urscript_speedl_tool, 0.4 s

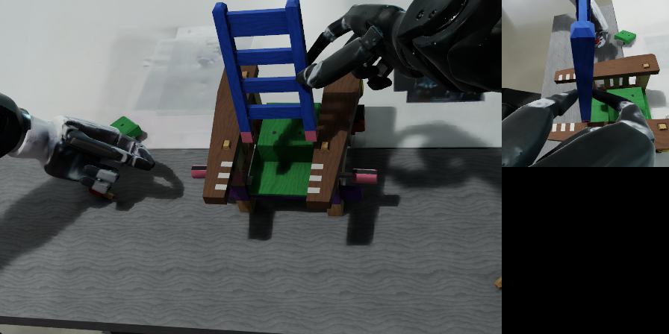R -43 491 510, -83 56 3, 17 20 97, 14, tips 3 93 172, 5 131 183, -7 91 119, -28 92 121, -46 95 119. L -251 637 532, 92 18 -36, 13 71 69, 3, tips 14 111 161, 16 142 167, 22 103 108, 41 105 108, 58 110 105. Camera 720, -15 77 62, 98 19 0

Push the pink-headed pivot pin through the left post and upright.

speedl(in_tool([0.001, 0.003, 0.010, 0.00, 0.01, 0.07]), a=5) # right
rq_move(255) # right
set_thumb([0.000, 0.000, 0.000]) # right
set_index([0.000, 0.000, 0.000]) # right
set_middle([0.000, 0.000, 0.000]) # right
set_ring([0.000, 0.000, 0.000]) # right
set_little([0.000, 0.000, 0.000]) # right
speedl(in_tool([0.000, 0.000, 0.000, 0.00, 0.00, 0.00]), a=5) # left
rq_move(249) # left
set_thumb([0.000, 0.000, 0.000]) # left
set_index([0.000, 0.000, 0.000]) # left
set_middle([0.000, 0.000, 0.000]) # left
set_ring([0.000, 0.000, 0.000]) # left
set_little([0.000, 0.000, 0.000]) # left
